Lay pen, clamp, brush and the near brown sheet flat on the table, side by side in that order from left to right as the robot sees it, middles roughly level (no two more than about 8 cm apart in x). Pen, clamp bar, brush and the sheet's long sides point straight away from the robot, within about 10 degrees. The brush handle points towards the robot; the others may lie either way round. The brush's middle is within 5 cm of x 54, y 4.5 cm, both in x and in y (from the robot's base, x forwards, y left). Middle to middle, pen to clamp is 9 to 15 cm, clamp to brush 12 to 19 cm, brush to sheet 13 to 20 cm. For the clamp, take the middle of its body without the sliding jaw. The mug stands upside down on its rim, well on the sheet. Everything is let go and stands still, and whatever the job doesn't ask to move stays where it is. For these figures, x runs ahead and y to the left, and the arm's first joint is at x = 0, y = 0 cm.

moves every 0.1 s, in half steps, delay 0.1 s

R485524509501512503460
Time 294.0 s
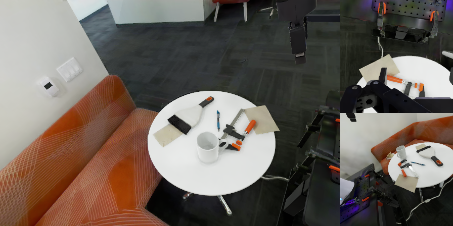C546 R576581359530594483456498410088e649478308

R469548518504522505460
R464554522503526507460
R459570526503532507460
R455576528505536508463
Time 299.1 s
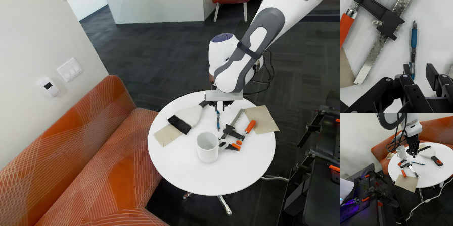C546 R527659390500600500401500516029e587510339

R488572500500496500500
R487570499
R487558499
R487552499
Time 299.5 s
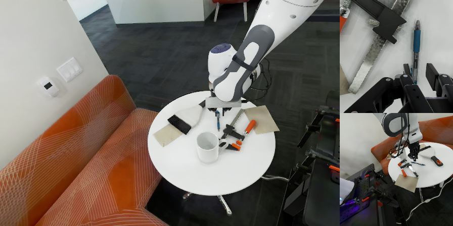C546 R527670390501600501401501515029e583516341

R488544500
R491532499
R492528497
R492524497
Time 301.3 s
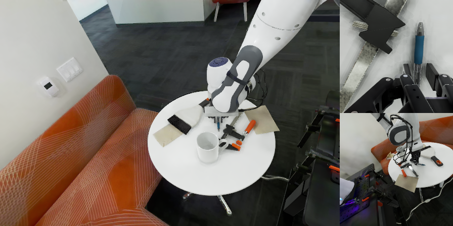C546 R525680391501600501401501515029e578525343

R500504496
R500504496
R500504496
R500502496
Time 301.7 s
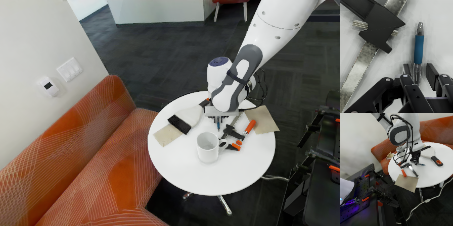C546 R525681391501600501401501514030e579525344

R500504496
R500500496497500501470
R500498496497500501470
R500500496497500501473
R503494495497498501483
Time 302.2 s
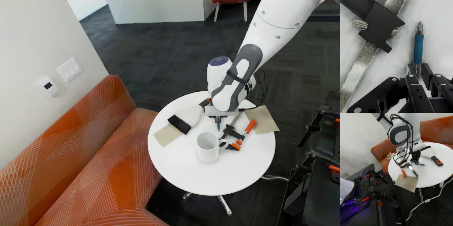C546 R525680391501600500401501514009e579525344

R503494495499500502491
R503494495500500500491
R503458495500498500491
R503422495
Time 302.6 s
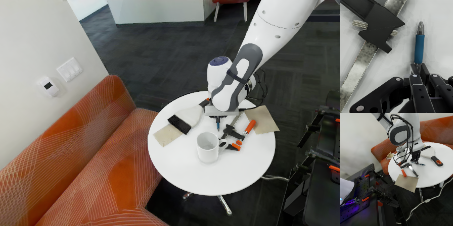C546 R525680391500600500401500514009e580524344

R503376495500486500491
R511340490498476499491
R521318483498466496491
R531356482497474493491
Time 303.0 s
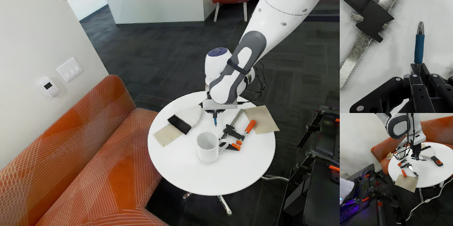C546 R521668392497600501400497508009e583518343

R535358475498472492491
R521384445500468493491
R502396416501464491491
R489426395500466493491
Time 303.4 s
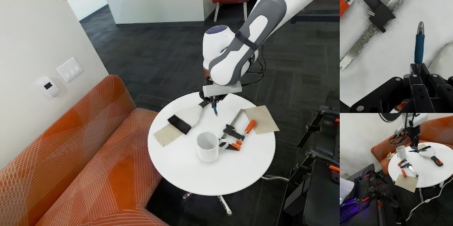C546 R519648389497600500400497491009e590506337

R481450385500468493491
R483472389502470494491
R500482426502478494491
R500486433502480494491
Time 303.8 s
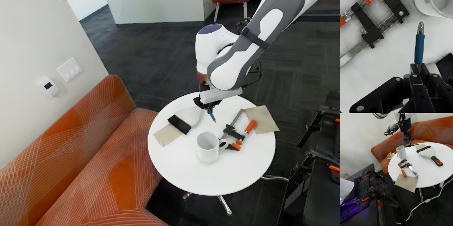C546 R512644373498600499403498476009e591502332

R496484433502480494491
R486482422502476494491
R494482436500482496491
R489482433502480497491
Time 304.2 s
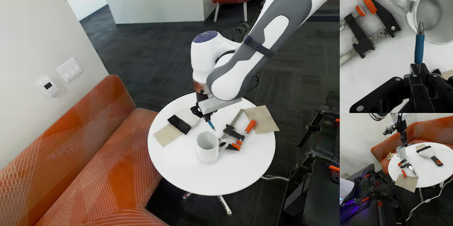C546 R508645363498600499406498467009e590502328

R483482434503478495491
R477480425503476495491
R483482441503482495491
R480484439503480495491
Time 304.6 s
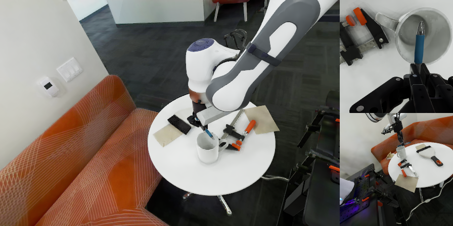C546 R503644352498600499410498457009e589502325

R478486438503478495491
R472488429503476495491
R480490446503482495491
R478494443504480493491
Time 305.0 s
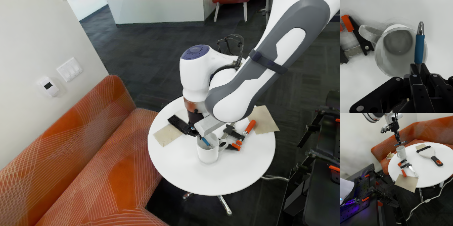C546 R498643342497600499414497449009e588502322

R474496440504480493491
R466498431504476493491
R474498448503482495491
R473510447503480495491
